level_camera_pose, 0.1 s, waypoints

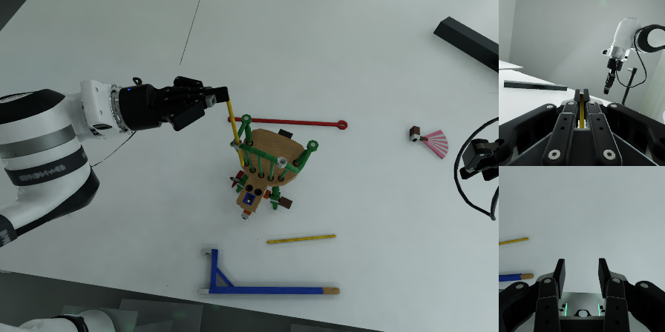R 424 445 212, 0 100 0, 100 0 -9, 38. L -45 360 318, 99 -10 13, 10 -26 -96, 7. Camera 756, 1 89 45, 100 -1 0
R606611303500600500600500491038 L489590329599490513510474404007

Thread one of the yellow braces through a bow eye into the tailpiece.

R606611303499600500600501491039 L490592329599488511508474404000
